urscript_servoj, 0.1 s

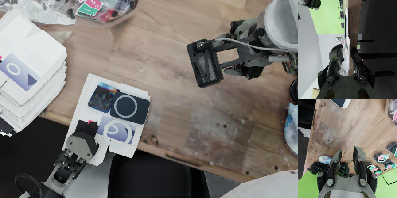R joints 6 -61 -24 -105 -19 -24 55, 320 -39 142, -6 20 -98, 97 26 -1, 34. L joints 113 -93 -111 -61 165 56 66, 183 211 4, 83 -56 -6, -6 2 -100, 23. Camera 151 208 834, 14 -15 -98, -2 -99 15
servoj([0.1111, -1.0721, -0.4246, -1.8262, -0.3303, -0.4148, 0.9620]) # right
rq_move(182) # right
servoj([1.9688, -1.6184, -1.9390, -1.0645, 2.8797, 0.9795, 1.1538]) # left
rq_move(207) # left

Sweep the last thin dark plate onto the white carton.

rq_move(183) # right
servoj([1.9833, -1.6093, -2.0013, -1.0319, 2.8004, 1.0001, 1.2854]) # left
rq_move(199) # left
